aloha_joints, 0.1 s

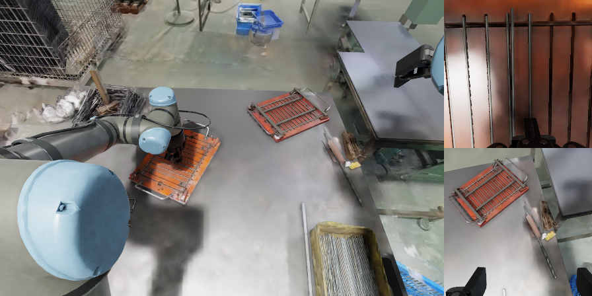R joints -88 -83 -86 -75 85 11, 544 -421 485, 47 -9 -88, -19 -98 0, 88. L joints -89 -124 -92 -55 89 -69, 649 150 30, 0 0 -100, 94 -35 0, 0. Camera 159 -50 768, 60 4 -80, 6 -100 0
[-1.562, -2.157, -1.614, -0.965, 1.558, -1.205, 0.00, -1.541, -1.444, -1.492, -1.311, 1.490, 0.190, 1.00]

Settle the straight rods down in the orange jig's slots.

[-1.562, -2.152, -1.611, -0.972, 1.558, -1.205, 0.00, -1.541, -1.444, -1.492, -1.311, 1.490, 0.190, 1.00]
